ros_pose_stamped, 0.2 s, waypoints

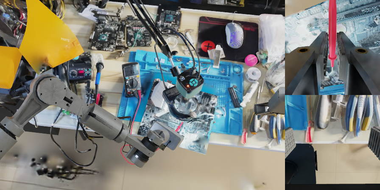R 470 -416 139, 5 -2 -100, 2 -100 2, 81. L 412 -105 37, 37 -21 -91, 50 87 0, 9. Camera 32 -38 1148, 42 5 -91, 12 -99 0
right_pose: {position: {x: 0.4696, y: -0.4158, z: 0.1388}, orientation: {x: 1.000, y: 0.010, z: 0.025, w: 0.008}}
right_gripper: {position: 0.0806}
left_pose: {position: {x: 0.4119, y: -0.1052, z: 0.0368}, orientation: {x: 0.252, y: 0.944, z: -0.053, w: 0.208}}
left_gripper: {position: 0.0095}

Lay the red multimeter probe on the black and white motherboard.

left_pose: {position: {x: 0.4121, y: -0.1060, z: 0.0340}, orientation: {x: 0.251, y: 0.944, z: -0.054, w: 0.206}}
left_gripper: {position: 0.0000}
